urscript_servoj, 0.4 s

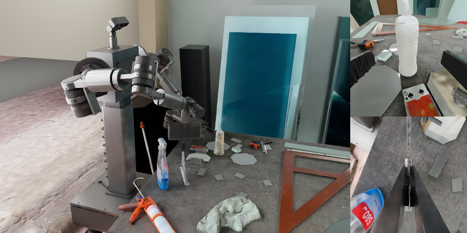R joints 11 66 -40 -77 123 56 -62, 457 -231 158, -13 26 -96, 89 45 0, 2. L joints 51 74 2 -93 34 84 -93, 507 102 117, 93 -25 -26, -26 -97 -1, 95. Camera 933 -1679 896, -32 88 -34, 94 34 0
servoj([0.1941, 1.1546, -0.6989, -1.3402, 2.1523, 0.9844, -1.0880]) # right
rq_move(251) # right
servoj([0.8866, 1.2858, 0.0372, -1.6164, 0.5980, 1.4716, -1.6241]) # left
rq_move(1) # left

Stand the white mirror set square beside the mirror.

servoj([0.0780, 1.3579, -0.5601, -1.0520, 2.1776, 1.2993, -1.7256]) # right
rq_move(255) # right
rq_move(0) # left
